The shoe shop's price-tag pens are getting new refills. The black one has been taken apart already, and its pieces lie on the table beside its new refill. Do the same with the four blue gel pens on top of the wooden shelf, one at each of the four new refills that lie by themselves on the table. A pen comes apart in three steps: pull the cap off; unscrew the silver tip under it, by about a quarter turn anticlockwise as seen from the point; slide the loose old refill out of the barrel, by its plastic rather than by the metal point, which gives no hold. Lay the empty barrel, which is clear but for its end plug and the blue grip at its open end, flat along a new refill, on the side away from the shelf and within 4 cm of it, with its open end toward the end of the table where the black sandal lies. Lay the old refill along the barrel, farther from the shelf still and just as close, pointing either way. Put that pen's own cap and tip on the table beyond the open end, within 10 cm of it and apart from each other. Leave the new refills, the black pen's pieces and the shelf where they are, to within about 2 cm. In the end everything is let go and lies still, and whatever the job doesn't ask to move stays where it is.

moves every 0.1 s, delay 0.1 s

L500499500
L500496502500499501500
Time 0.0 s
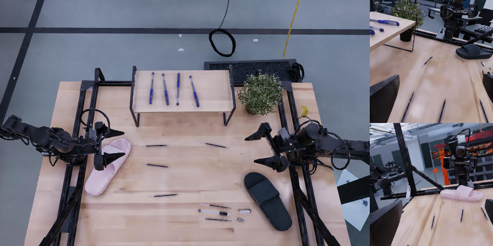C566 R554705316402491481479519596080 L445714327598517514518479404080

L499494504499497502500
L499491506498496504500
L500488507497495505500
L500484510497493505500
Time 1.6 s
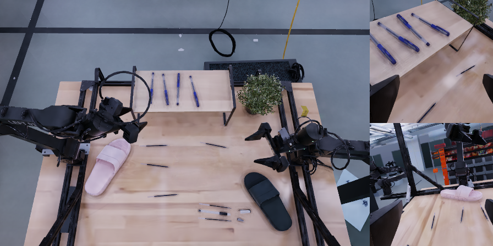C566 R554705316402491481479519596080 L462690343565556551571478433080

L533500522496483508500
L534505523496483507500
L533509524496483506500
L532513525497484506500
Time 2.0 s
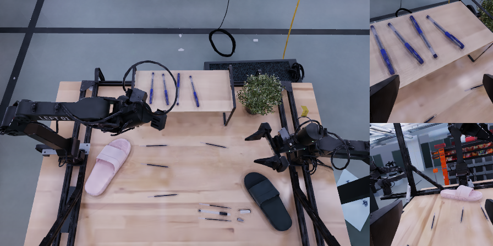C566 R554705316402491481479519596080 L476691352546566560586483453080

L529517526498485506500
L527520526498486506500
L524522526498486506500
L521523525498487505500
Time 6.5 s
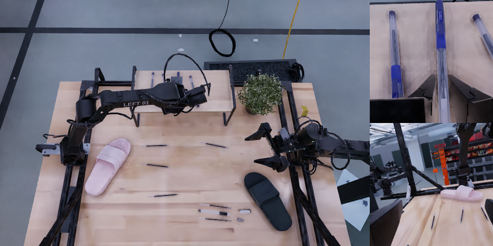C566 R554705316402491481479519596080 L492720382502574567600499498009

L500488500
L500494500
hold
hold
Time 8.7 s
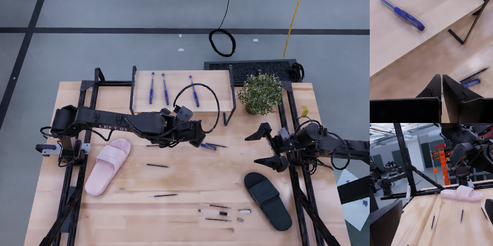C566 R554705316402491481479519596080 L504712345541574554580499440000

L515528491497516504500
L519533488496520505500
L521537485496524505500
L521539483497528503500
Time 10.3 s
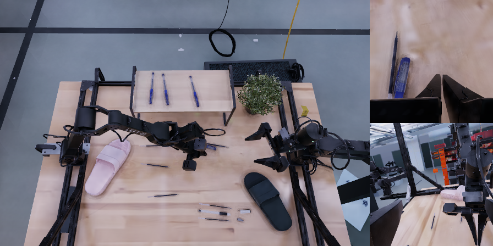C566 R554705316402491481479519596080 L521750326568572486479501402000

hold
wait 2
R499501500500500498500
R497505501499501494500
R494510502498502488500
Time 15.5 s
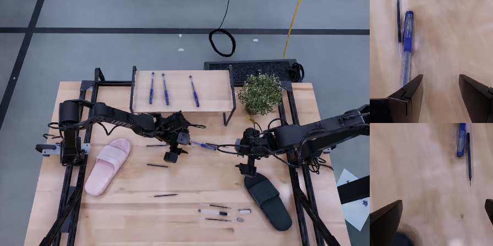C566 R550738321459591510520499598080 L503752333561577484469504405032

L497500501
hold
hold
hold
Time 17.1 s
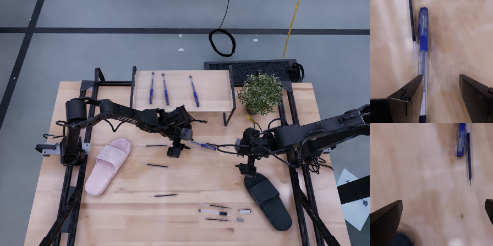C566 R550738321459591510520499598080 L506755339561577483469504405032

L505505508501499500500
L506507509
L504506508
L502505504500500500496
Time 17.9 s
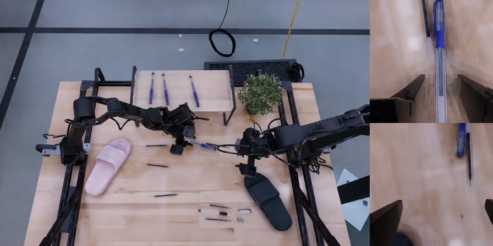C566 R550738321459591510520499598080 L509758343562577484469505405029

L500502500
L500500501500500500472
L500501501500500500472
L500501500500500501484
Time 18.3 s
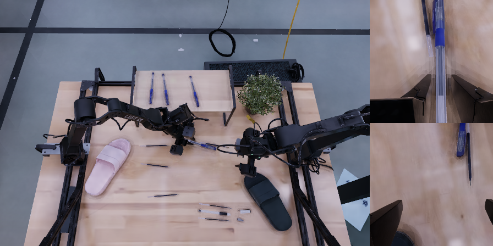C566 R550738321459591510520499598080 L509759343562577484469505405013

L500500500500500501492
L500500500500500500492
L500500501500500500492
L500496500
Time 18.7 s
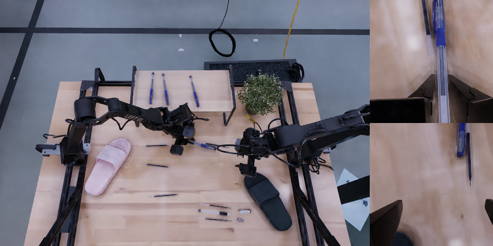C566 R550738321459591510520499598080 L509759343561577484469505405009

L500492500
L500492494500499500492
L500492489500498499492
L500495490
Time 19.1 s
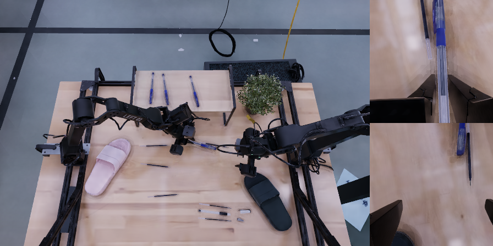C566 R550738321459591510520499598080 L509757342561577484469505405009

L503497490499499500492
L505498489499498501492
L506497491
L507498492
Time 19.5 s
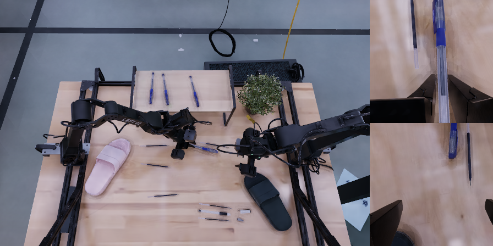C566 R550738321459591510520499598080 L510756338562577485472504404009

L509499492499498500492
L507500492
L507499493
L508499492500498500492
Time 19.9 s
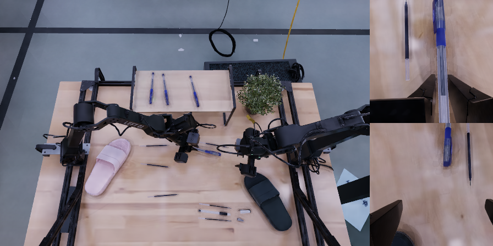C566 R550738321459591510520499598080 L512755335562577485474502404009

L508499492
L507499493
L507499494499499500492
L506498494
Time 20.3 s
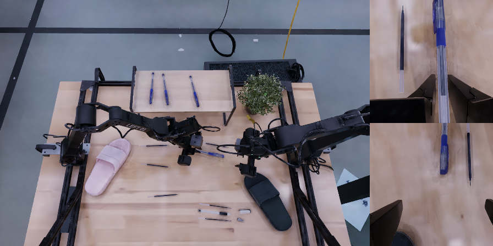C566 R550738321459591510520499598080 L516755332562577486475503403009

L506498495
L506496493500498500492
L507494491
L507494493
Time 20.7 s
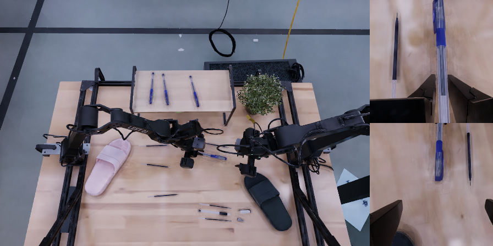C566 R550738321459591510520499598080 L518754329562577487477502403009

L505491494499498500492
L504489494
L504490495
L502495498
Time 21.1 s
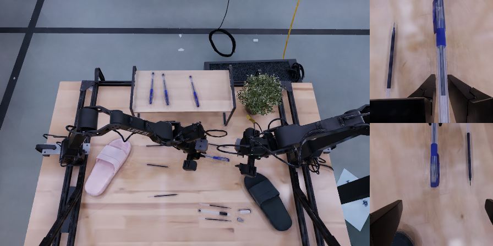C566 R550738321459591510520499598080 L520751326562577487479500402009

L501498501
hold
hold
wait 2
R498505500500500500460
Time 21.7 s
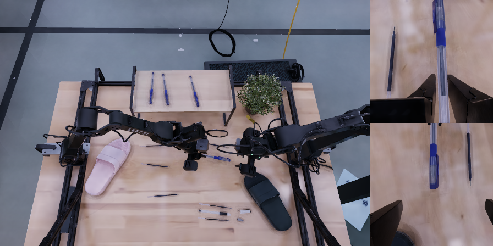C566 R550738321459591510520499598080 L520750326562577487479501402009

R497510499500500500460
R496512499500500500460
R496513499500500500477
R495512499500500500489
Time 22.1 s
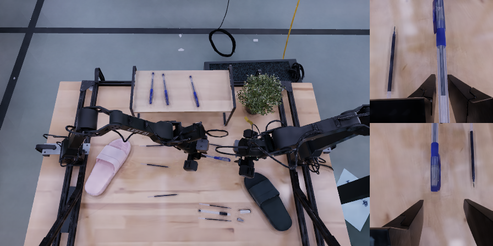C566 R549741321459591510521499598033 L520750326562577487479501402009

R496513498
R496513499
R496512499
R497512499
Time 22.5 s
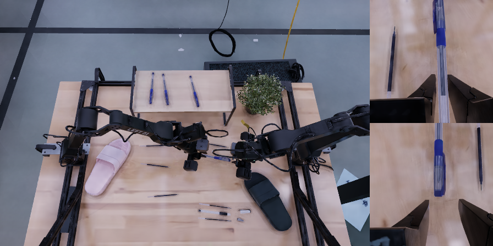C566 R547746321459591510520499598027 L520750326562577487479501402009

R496512499
R494511500
R491508501
R489504502
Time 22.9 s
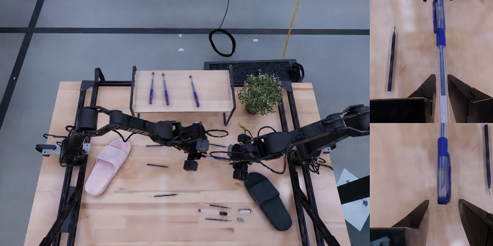C566 R545750320459591510521498598027 L520750326562577487479501402009

R487501502
R491500502500501501473
R496500500499500501473
R499500500499500500485
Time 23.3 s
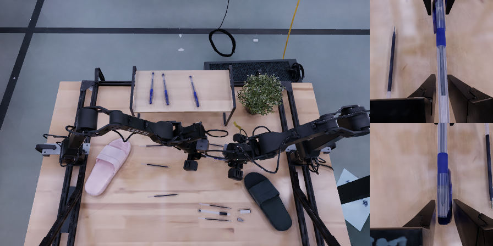C566 R541751321459590510521499598015 L520750326562577487479501402009

R500500500500500500487
R499500500500500500487
R500500500500500500487
R505500499 L495500501
R510501498 L490501502
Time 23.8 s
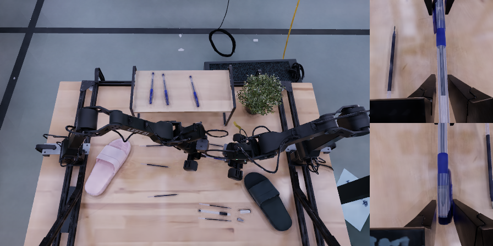C566 R541751321458590510521499598014 L520750326562577487479501402009

R513501497 L487501503
R515502498 L486502503
R512505499 L492500501
R511509501 L497501500
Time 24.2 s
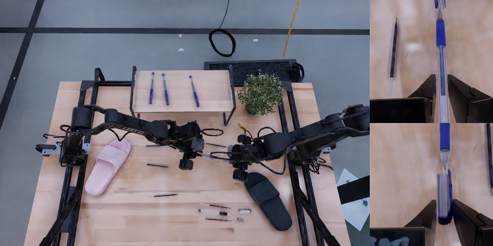C566 R546751320458590510521499598014 L516750327562577488479501402009

R506507501
R507504504500499500490 L501500500
R510504507 L501500500
R509503506
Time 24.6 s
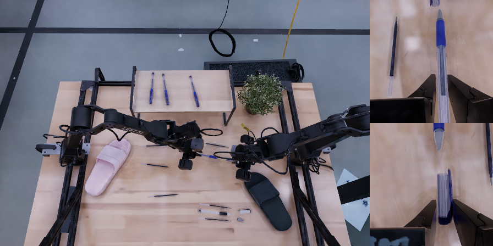C566 R550754321458590510521499598014 L516750327562577488479501402009

R508502506 L501500499500499500492
R510501507 L502500500
R509502507
R508501506501499499490 L502500500
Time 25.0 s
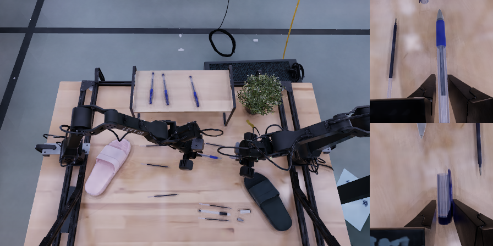C566 R553754324458590510521499598014 L516750327563577488479501402009

R510501508 L502501500
R509501507
R509503506 L501501500
R509504506500499500490
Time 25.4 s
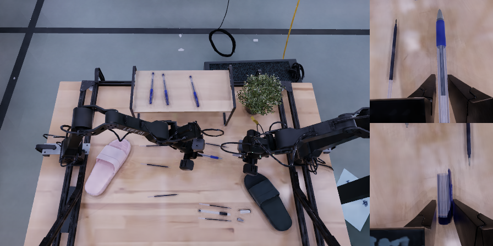C566 R557755327459591510520498598014 L517750327563577488479501402009

R508503506
R505507504 L501501499499499500492
R504512503 L502501499
R503510502
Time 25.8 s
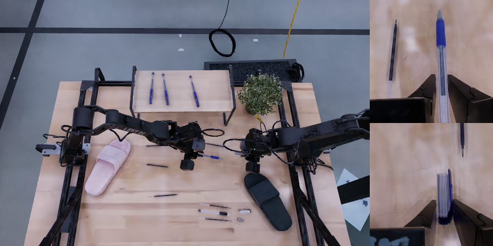C566 R559756329459591510519498598014 L517750327563577488480501402009

R502506501 L502499501
R501506500 L502500500
R501504500500499500514 L503500499
R500501500500499500511 L503500499500499500492
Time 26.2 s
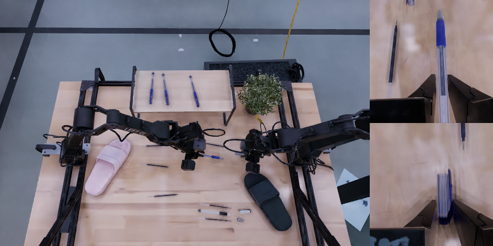C566 R560760329459591510519498598015 L518750327563577488480500402009

R500498500500500500509 L501500500504499500492
R500495500 L500500501508499499492
R498491499496501502500 L500500500510499498492
R495487497492501505500 L500500500510500498492
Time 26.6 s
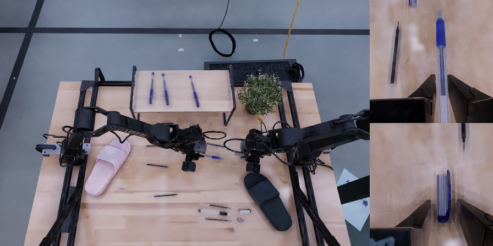C566 R560758329458590509519499598024 L519750326563577494482507402009

R495490496493500505500 L500499501506500499492
R492494495493500505500 L500500500506500499492
R488496494492501505500 L500499500507499498492
R490498495493501504500 L499500500507499499492
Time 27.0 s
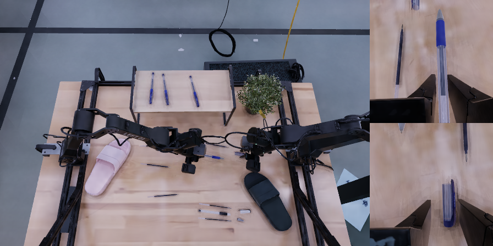C566 R557755328452588500520510598024 L519750326565576501482517403009

R490498494493500504500 L499500501507500499492
R489498494492500505500 L500500501507500499492
R489498494493501505500 L500500500506500499492
R491500495494501504500 L500500500506499499492
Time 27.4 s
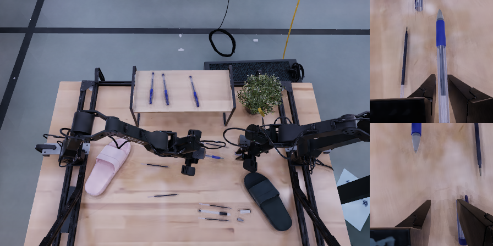C566 R553754325446584492519522596024 L519750327566574509482527405009

R491499495494501504500 L500500500506500499492
R492499495494500503500 L499500500505500499492
R493499495495500503500 L500501500504500499492
R494500496495501503500 L500501501504499499492
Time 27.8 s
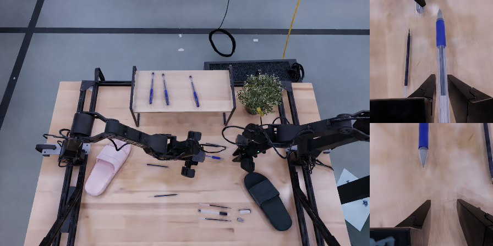C566 R549754324442580487519529594024 L519750326567573514482534407009

R494499497496500503500 L500500501504499500492
R495500497496500502500 L499501501504500500492
R495499497496500502500 L500500500503500499492
R495499498496501502500 L499501500503500500492
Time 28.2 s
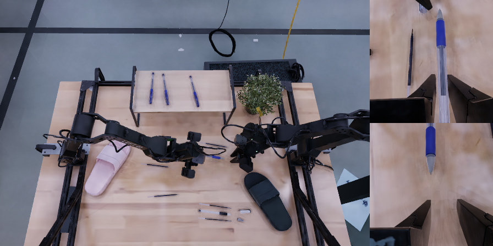C566 R547753322438577482518536591024 L519750327568571518483539410009

R496500498497501502500 L499501500503500500492
R497500498
R497499498498500501500 L500501500502500500492
R497498499497500501500 L500501500502500500492
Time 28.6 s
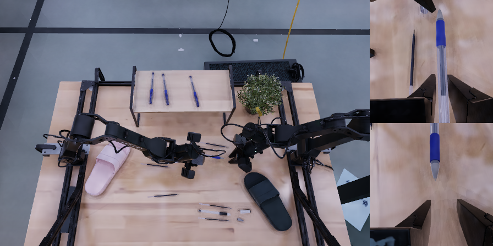C566 R545753321436575480518540590024 L519750327568570521484542411009

R497497499497500502500 L500501500503500500492
R496497499497500502500 L500499501
R497498499497500502500 L499500500503499499492
R497498499497500502500 L500501500503499499492
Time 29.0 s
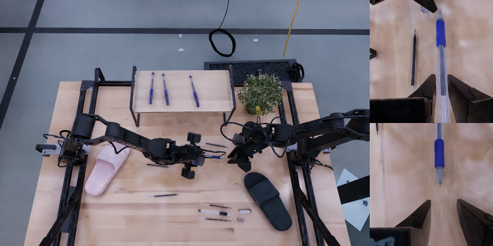C566 R544752321435572477517543588024 L519750327568569523484545412009

R497497499 L500500500503500499492
R497497499498501501500
R497498499498501501500 L500501500502500500492
hold
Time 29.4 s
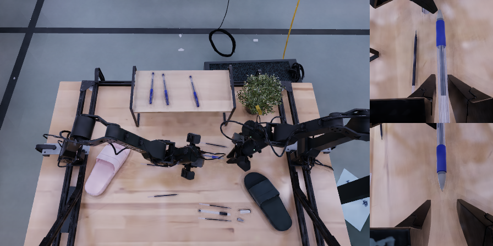C566 R542751321433570475517547587024 L519750327569568525484548414009

hold
hold
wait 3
R496501501
R492502501
